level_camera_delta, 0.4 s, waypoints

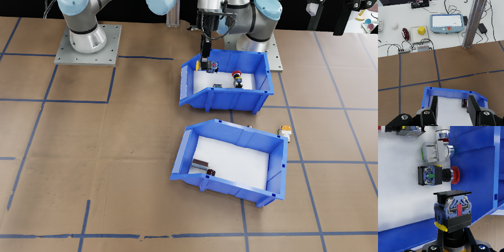R 96 645 632, -2 84 -54, -2 -54 -84, 28. L 240 247 336, -12 76 -63, -99 -2 17, 41. Camera 805, 6 87 50, 100 -7 0

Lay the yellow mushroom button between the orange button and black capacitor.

R618475406509521497472 L500500500500500500499
